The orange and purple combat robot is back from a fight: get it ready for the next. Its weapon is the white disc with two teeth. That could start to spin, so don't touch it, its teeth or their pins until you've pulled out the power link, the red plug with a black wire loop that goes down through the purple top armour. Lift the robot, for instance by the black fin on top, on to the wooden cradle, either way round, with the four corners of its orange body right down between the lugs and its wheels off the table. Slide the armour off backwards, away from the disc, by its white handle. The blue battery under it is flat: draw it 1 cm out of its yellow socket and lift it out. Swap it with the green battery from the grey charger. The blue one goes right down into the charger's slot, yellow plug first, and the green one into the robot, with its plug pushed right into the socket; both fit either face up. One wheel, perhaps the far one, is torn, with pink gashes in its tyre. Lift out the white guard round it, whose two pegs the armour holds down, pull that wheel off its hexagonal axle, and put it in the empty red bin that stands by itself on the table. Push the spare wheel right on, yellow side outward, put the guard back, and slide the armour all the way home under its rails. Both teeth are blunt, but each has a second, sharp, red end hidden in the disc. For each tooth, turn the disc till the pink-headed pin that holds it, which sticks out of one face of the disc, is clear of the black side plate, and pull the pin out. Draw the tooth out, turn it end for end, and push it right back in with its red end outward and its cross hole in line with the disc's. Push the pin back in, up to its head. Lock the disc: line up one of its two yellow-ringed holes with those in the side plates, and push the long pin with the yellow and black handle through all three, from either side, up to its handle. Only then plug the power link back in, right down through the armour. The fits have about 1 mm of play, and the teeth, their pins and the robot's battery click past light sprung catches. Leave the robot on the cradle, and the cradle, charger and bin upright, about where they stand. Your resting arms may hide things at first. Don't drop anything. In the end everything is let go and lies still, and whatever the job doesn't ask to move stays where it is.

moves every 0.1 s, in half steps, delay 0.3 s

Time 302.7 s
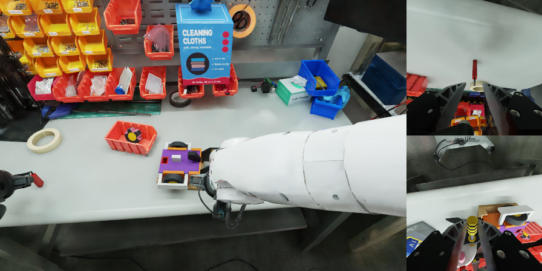C547 R510643338489589544401486502018e557523264 L369644344484572567403500478031e392570218

R501500512
R501500510
R501500512
R500502514
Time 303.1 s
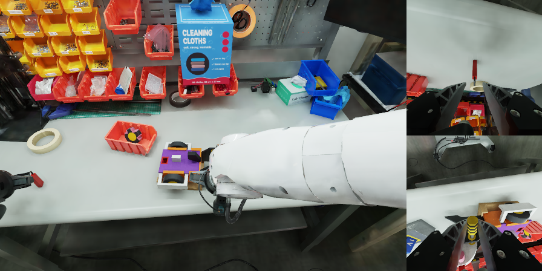C547 R510643341489589544401486503018e557524266 L369644344484572567403500478031e392570218

R501502512
R501502512
R501500512
R501500512
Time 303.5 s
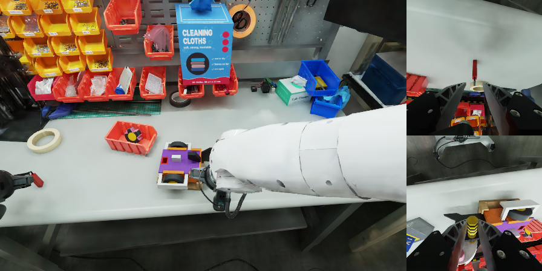C547 R510643343489589544401486503018e557524267 L369644344484572567403500478031e392570218

R501502512
R500502514
R501500510
R500500500
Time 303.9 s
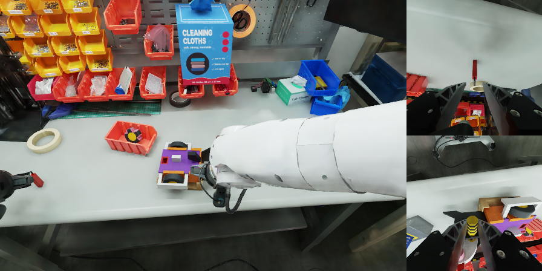C547 R510643346489589544401486503018e557525268 L369644344484572567403500478031e392570218

hold
R500498498
hold
hold
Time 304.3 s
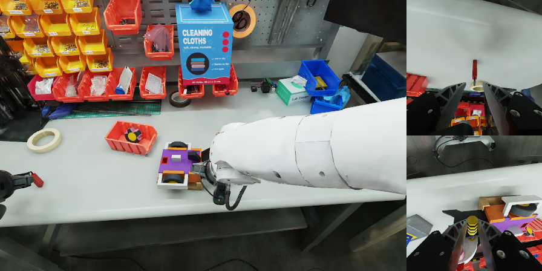C547 R510643347489589543401486503018e557525269 L369644344484572567403500478031e392570218

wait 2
R500498498500500500515
R500498500500500500515
R500500500500500500513
hold
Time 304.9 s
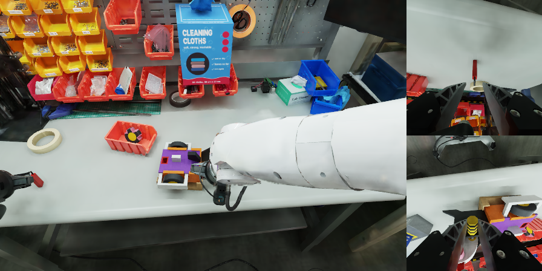C547 R510643346489589543401486503019e557525268 L369644344484572567403500478031e392570218

hold
hold
hold
R503480490 L497518512
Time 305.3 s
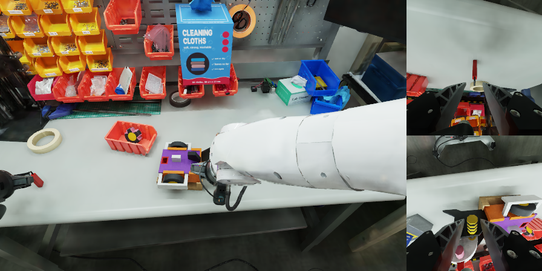C547 R510643346489589544401486503032e558524267 L369644344484572567403500478031e391572218

R506460481 L493536521502502500500
R529456479500500500540 L493544523
R551466480500500500540 L493538525
R566482488500500500538e565494476 L493524521
R561492495500500500519e562502485 L499516512
R553498494498502500507 L499512506
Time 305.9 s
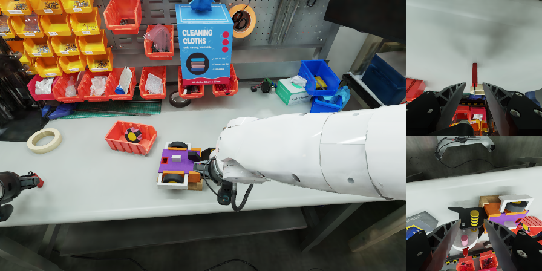C547 R515635342489589543401486503064e563522262 L367651349485572568402500478031e390578221

R533498496 L498508504
R527500497
R526500499
R526498499
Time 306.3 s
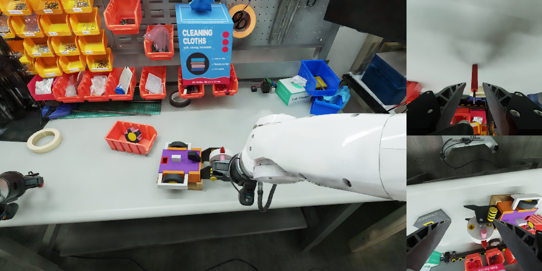C547 R525634342489590543401487503083e572522258 L367654351485572568402500479031e390576225

R520498498
R516498498
R512500497e519504496
R512500499e520504498
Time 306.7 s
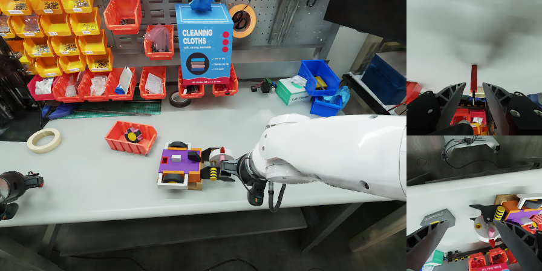C547 R530634342489590543401487503083e575522257 L367654351485572568402500478031e391576225

R512500499
R516500498
R510500497
R504500499
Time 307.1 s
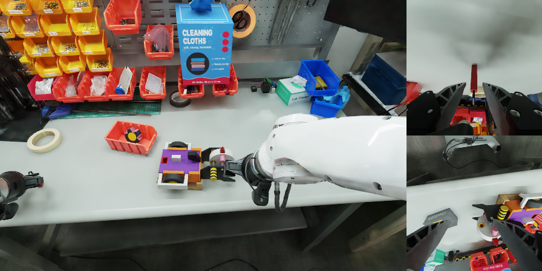C547 R532634341489590543401487503083e578522256 L367654351485572568402500478031e391576225

hold
hold
hold
L500500500500500500468
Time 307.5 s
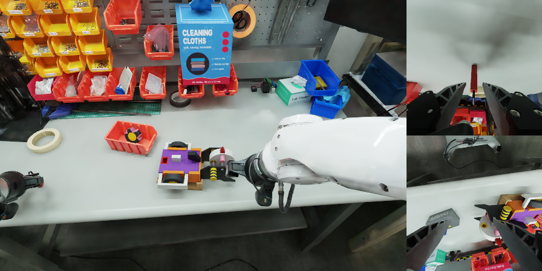C547 R534634341489590543401487503083e579523256 L367654351485572568402500478031e391576225

L500500500500500500468
L500500500500500500482
L500500500500500500489
L500500500500500500489
L500500500500500500489
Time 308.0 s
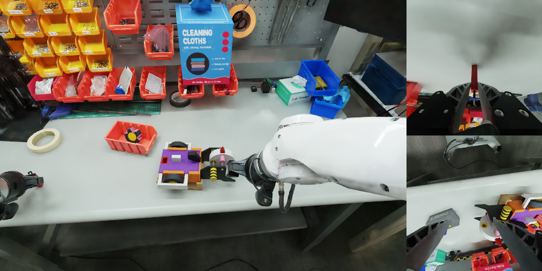C547 R534634341489590543401487503083e579523256 L367654351485572568402500478011e391576225

L504474500
L508448501
L533442508502504500490
L555454509
L564466508500506500490
L567472508500506500490
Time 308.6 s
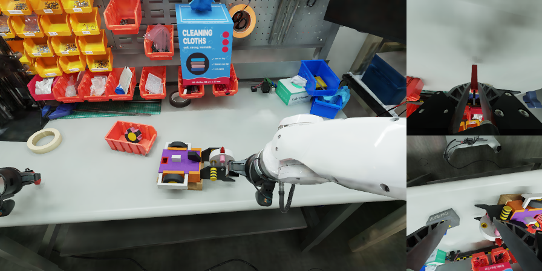C547 R534634341489590543401487503083e579523256 L369646351485572568402499479011e390576224

L569472509500506500490
L575474509500508500490
L546482506
L546486504
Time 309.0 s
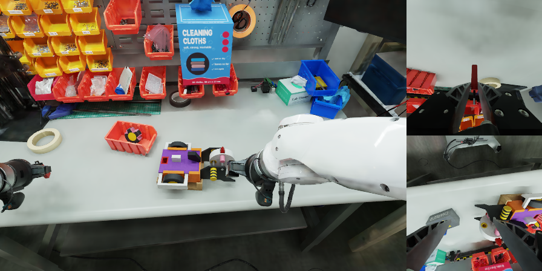C547 R534634341489590543401487503083e579523256 L382641352487572568402500482011e391574223

L560484505500504500490
L577478510500508500490
L546490504
L546492504500504502490
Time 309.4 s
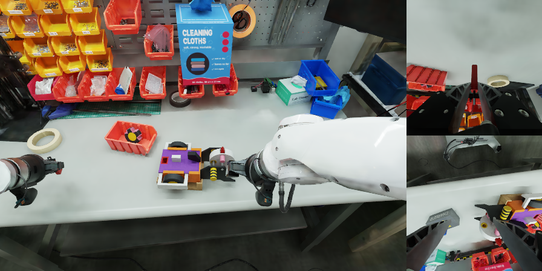C547 R534634341489590543401487503083e579523256 L393637354489572568401500485011e391571224

L560488505500504500490
L578482508500506500490
L546490504
L548492502500506502490
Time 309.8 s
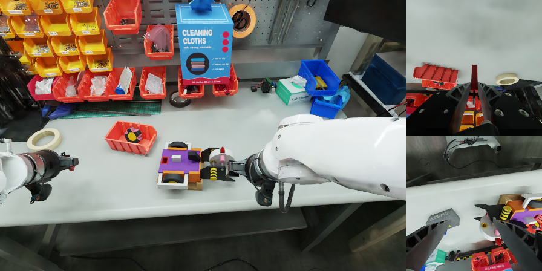C547 R534634341489590543401487503083e579523256 L402634355491572569401500487011e393567226

L560490503
L576486505500506500490
L548494504
L546494504500506502490
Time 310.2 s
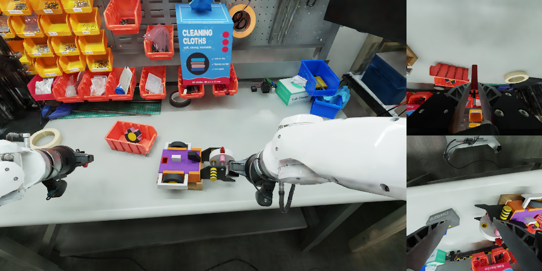C547 R534634341489590543401487503083e579523256 L415631356493572569401500490011e395561230

L560492505
L576486505500506502490
L548494502
L546494504500504500490
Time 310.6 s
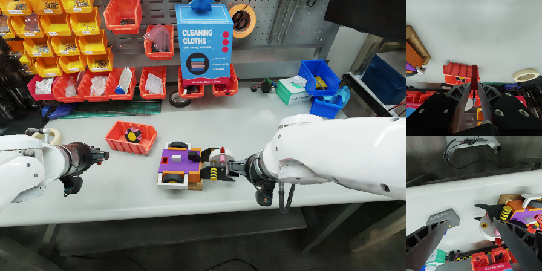C547 R534634341489590543401487503083e579523256 L426629357494572569400500492011e398556235

L560494505500504500490
L576490505500508500490
L546496502
L546496504
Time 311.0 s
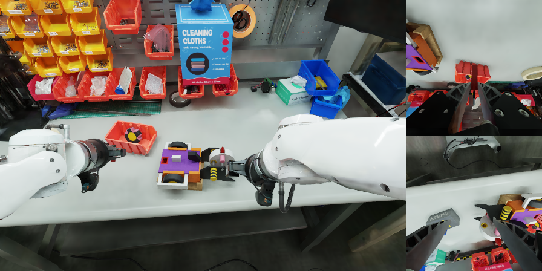C547 R534634341489590543401487503083e579523256 L437627359496572570400500495011e402551240

L560494505500504502490
L578492506500508502490
L546496504
L546500504
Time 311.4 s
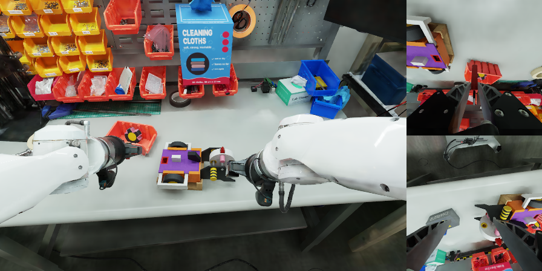C547 R534634341489590543401487503083e579523256 L449626360498572570400500498011e406547245

L556500505500504500490
L564498506500506502490
L542498505
L534508504502502500490
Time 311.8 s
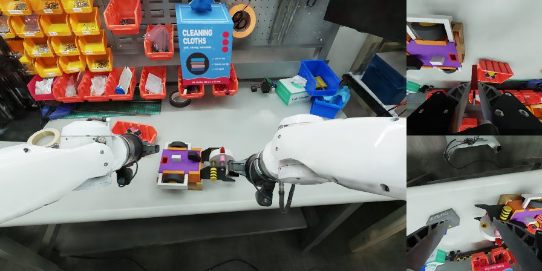C547 R534634341489590543401487503083e579523256 L460626361500572569400499501011e412544251

L528514503
L526518499500504502490
L520514500
L516510500
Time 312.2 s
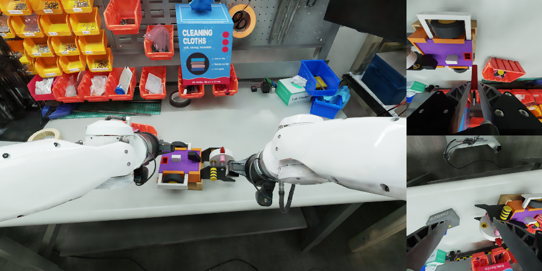C547 R534634341489590543401487503083e579523256 L468627362501571570400500502011e416542256

L510506501
L504508500
L500512500
L498514500
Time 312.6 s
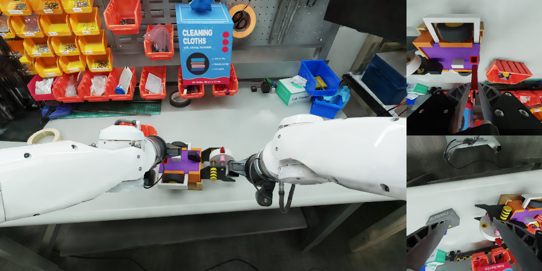C547 R534634341489590543401487503083e579523256 L472629362502571570400499504011e418542258

L498516500
L498512498
L498506498
hold
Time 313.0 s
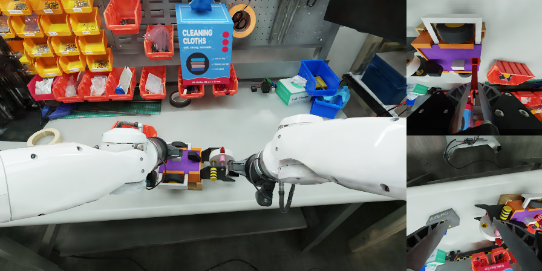C547 R534634341489590543401487503083e579523256 L472630362502571570400499504011e419543259

hold
L500508498498502500490
L498514500496502500490
L496512500
L496506501
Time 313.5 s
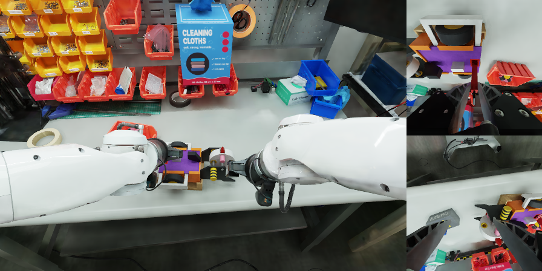C547 R534634341489590543401487503083e579523256 L472632362502572570400499505011e419543260

L498510502
L498514500
L498512500
L500512500
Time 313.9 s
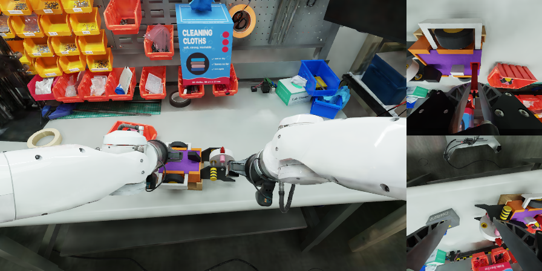C547 R534634341489590543401487503083e579523256 L472634362503572569400499505011e419544261

L500516500
L500514498
L500514498
L500514498
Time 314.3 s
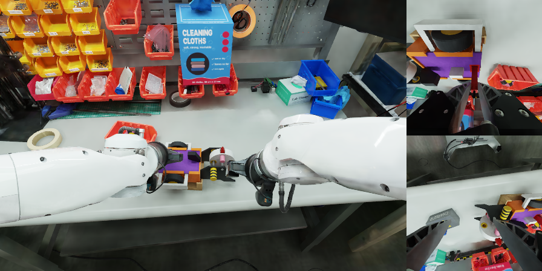C547 R534634341489590543401487503083e579523256 L471636362503572569400499504011e419544262

L500514498
L500514498
L500516498
L498516498
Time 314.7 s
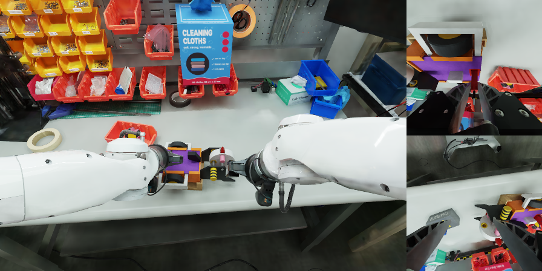C547 R534634341489590543401487503083e579523256 L471639362503572569400499504011e419545263

L498516498
L498518498
L500516498
L500510498
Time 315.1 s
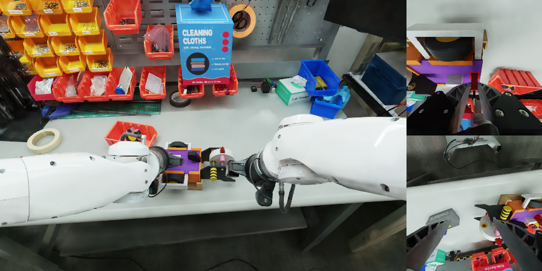C547 R534634341489590543401487503083e579523256 L471641362503572569400500504011e419546264

L498504498
L498504498
L498504498
L498504498
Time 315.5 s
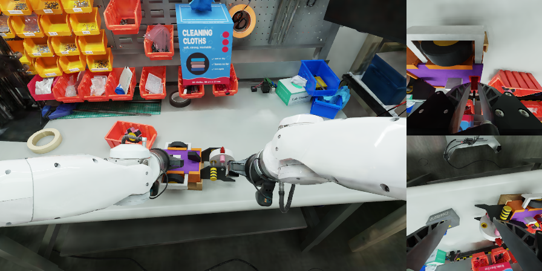C547 R534634341489590543401487503083e579523256 L472642362503572569400499505011e420547265

L498504498
L498504498
L498504498
L498504498498500500514
L498504498498500500512
L498502498500498500510
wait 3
L502480484
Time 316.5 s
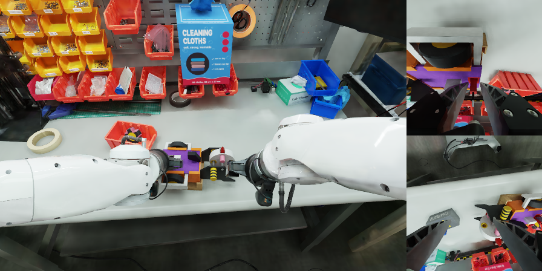C547 R534634341489590543401487503083e579523256 L471643362502573569400499504022e419546264

L500464466
L499440458500500500540
L498430451500500500540
L501426462504500499540
L500436468502500498527
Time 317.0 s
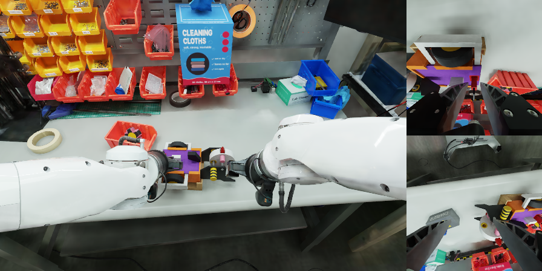C547 R534634341489590543401487503083e579523256 L471638356502574568400499504036e417544259

L498454480502500500515
L499464488
L501484492
L500492498
